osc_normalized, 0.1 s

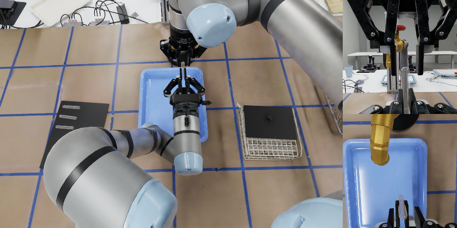R 604 -45 245, 0 0 -100, 1 -100 0, 30. L 595 -44 202, 100 1 0, 1 -100 0, 10. Camera 176 -17 806, 41 2 -91, -2 -100 -3

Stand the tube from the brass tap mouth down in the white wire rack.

[0.001, 0.001, 0.002, 0.000, 0.000, 0.000, 0.31, 0.000, 0.000, 0.000, 0.000, 0.000, 0.000, 1.00]
